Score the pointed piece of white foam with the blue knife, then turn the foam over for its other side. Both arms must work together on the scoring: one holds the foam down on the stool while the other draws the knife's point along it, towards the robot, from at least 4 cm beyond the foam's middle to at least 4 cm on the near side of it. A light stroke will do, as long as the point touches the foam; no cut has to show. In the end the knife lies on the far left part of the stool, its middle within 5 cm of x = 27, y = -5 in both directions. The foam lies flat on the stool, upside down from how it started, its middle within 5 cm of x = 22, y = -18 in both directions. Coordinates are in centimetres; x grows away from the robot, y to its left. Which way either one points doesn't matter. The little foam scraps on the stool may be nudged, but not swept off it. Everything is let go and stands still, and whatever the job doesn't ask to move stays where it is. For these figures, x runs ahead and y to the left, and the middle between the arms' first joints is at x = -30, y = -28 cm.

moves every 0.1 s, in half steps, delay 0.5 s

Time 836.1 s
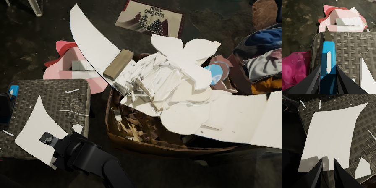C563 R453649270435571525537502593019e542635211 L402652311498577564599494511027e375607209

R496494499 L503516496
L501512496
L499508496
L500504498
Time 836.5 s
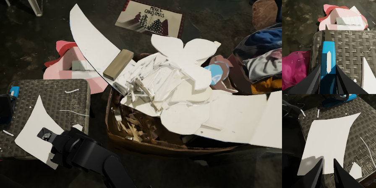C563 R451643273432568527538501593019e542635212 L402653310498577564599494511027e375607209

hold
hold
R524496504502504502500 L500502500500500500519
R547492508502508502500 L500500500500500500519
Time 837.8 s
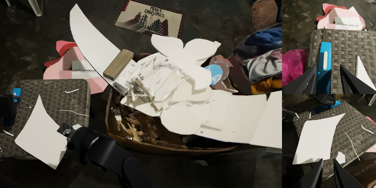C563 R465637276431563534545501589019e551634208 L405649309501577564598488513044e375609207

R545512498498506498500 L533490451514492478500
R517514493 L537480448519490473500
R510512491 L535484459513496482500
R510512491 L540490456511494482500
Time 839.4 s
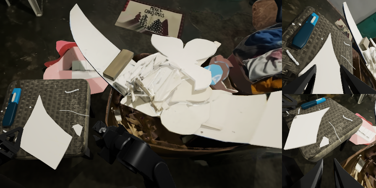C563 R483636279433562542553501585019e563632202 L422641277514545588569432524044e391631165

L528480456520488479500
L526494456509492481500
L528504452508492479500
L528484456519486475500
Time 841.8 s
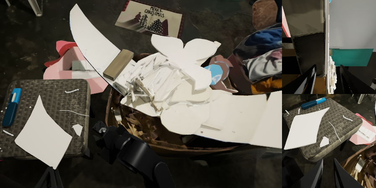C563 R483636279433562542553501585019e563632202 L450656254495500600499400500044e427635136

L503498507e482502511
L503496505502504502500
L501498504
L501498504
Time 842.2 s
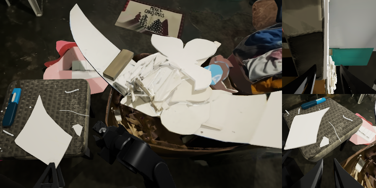C563 R483636279433562542553501585019e563632202 L450656257496500600500400500044e426636139

L501498504
hold
hold
hold
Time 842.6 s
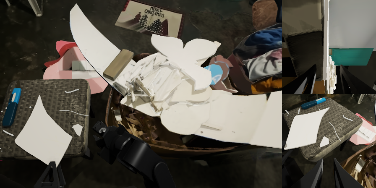C563 R483636279433562542553501585019e563632202 L451656257496500600499400500044e425637140

hold
hold
L500500500500500500460
L500500500500500500460
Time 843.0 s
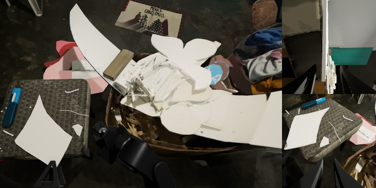C563 R483636279433562542553501585019e563632202 L451655258497499600499400499044e424637140

L500500500500500500471
L500500500500500500491
hold
hold
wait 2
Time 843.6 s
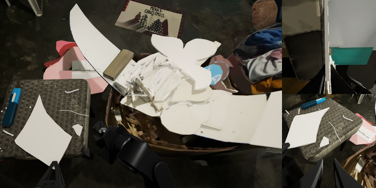C563 R483636279433562542553501585019e563632202 L451656258497500600499400500004e424637140

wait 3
L498482500502500502496
L498466502501498504496
L486426510503496517496
L477396514504496527496
L457376525507494532496
L445372535506494534496
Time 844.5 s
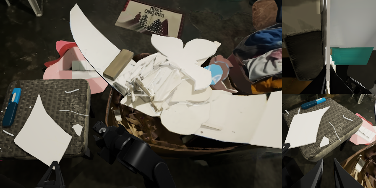C563 R483636279433562542553501585019e563632202 L451656258497501600500400501004e424637140

L461410528508498550496e453504535
L479440515509500568496e446500533
L502488498495502586496
L511496494492502596496
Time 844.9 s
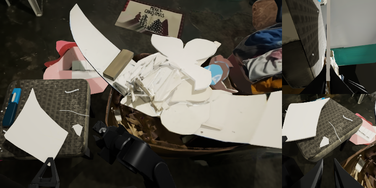C563 R483636279433562542553501585019e563632202 L447644261494504600519402505004e421637142

L510486500493504598496
L508482501495504601496
L510492500493506602496
L512504500490504604496
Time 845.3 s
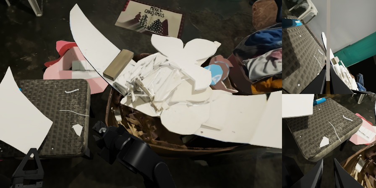C563 R483636279433562542553501585019e563632202 L440634264490501600566425507004e412637148

L506514501488502605496
L504516501488502604496e438474554
L500514502488500604496e437470548
L499510504490502606496
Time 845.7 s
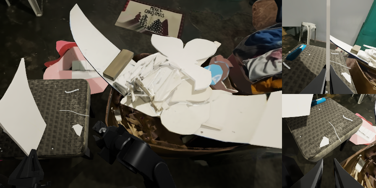C563 R483636279433562542553501585019e563632202 L441631264491498600600495508004e401635157

L498506502491500588496
L496502499493500574496
L489502504494488546496
L484510511493476517496
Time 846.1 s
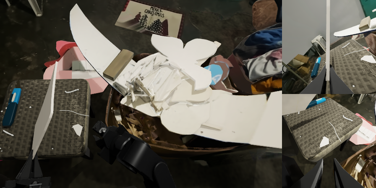C563 R483636279433562542553501585019e563632202 L442632264492499600571570506004e390631166

L485520516492472513496
L484526522492470513496
L476528524491468515496
L474530524491468517496
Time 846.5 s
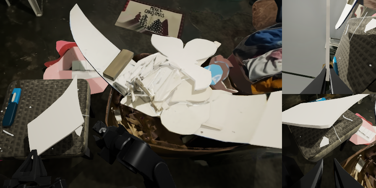C563 R483636279433562542553501585019e563632202 L439635264488502599523597501004e383627172

L481528519492474513496e532514524
L485526516494478509496e527510519
L489520514497484508496
L499520508498492502496
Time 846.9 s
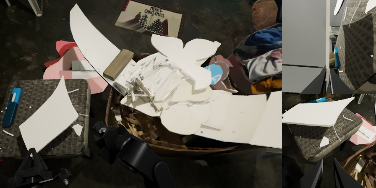C563 R483636279433562542553501585019e563632202 L436641267468506594511599497004e388629174

L499516506
L497514506
L499514506e520510491
L501512504e522510490
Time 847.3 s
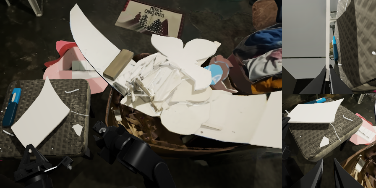C563 R483636279433562542553501585019e563632202 L432646269454507588503600494004e392631178

L498516500
L501516494
L501508496
L503502496
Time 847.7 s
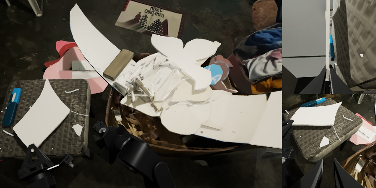C563 R483636279433562542553501585019e563632202 L432649271454506588502600494004e394632178

L503502496
L503502496
L503502496
L503502496
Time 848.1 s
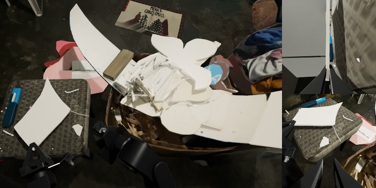C563 R483636279433562542553501585019e563632202 L431650271453507588503600494004e395633178

hold
hold
hold
hold
hold
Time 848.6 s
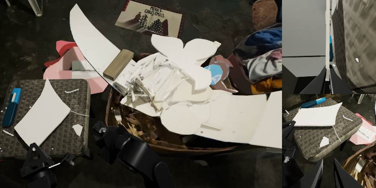C563 R483636279433562542553501585019e563632202 L432651271452507588503600494004e396633177

L500498502494500497525
L500498502490500496525
L499492504482500487519
L499490506473500481500
L499482508473500481500
L499482508473500479500
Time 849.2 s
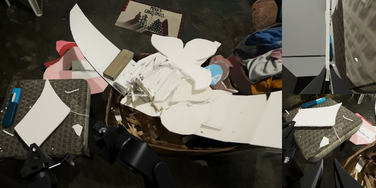C563 R483636279433562542553501585019e563632202 L432652270452509587503600491010e396633177

L499482506475500481500
L499484506475500481500
L502484502477500482500
L504484501480500484500
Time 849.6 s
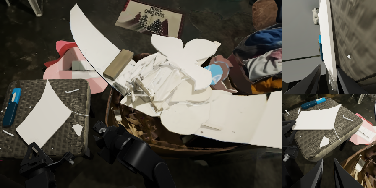C563 R483636279433562542553501585019e563632202 L432654270453532582514595471028e396633177

L512482492490502490500
L514480488e521512483
L523472473e527516470
L530470456499500494500
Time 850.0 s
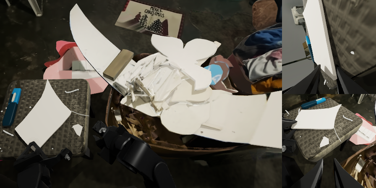C563 R483636279433562542553501585019e563632202 L431654270459556572526583450028e395633179

L518450454
L503434458505502497500
L489424460507502497500e511506461
L481424456e518508456
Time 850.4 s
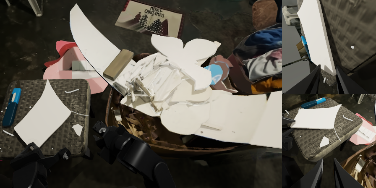C563 R483636279433562542553501585019e563632202 L432652268460560569528580446028e397633178

L486448473505498495500
L503470496507500495500
L504490503
L502494502
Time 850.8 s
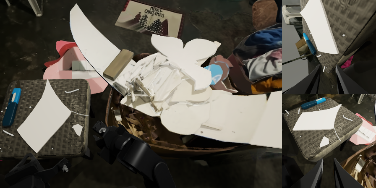C563 R483636279433562542553501585019e563632202 L435644259461562568528579445028e400635173

L502494502
L502494502
L502494502
L502494502
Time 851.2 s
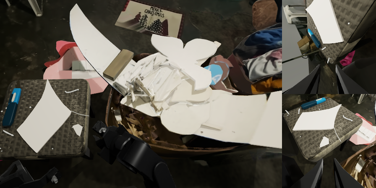C563 R483636279433562542553501585019e563632202 L432637254461562569529579446028e402636168

L500494502
L500496502
hold
hold
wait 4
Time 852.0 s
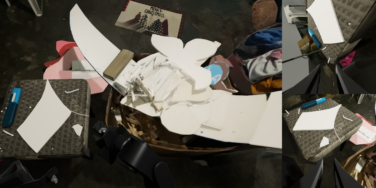C563 R483636279433562542553501585019e563632202 L433637254462561569529579446028e402636168

hold
hold
hold
hold
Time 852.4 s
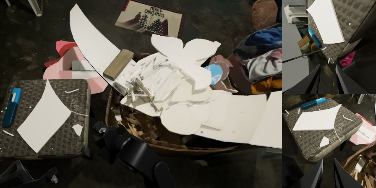C563 R483636279433562542553501585019e563632202 L433637254462561569529579446028e402636168

hold
hold
hold
hold
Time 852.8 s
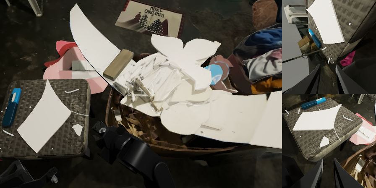C563 R483636279433562542553501585019e563632202 L433637254462561569529579446028e402636168

done
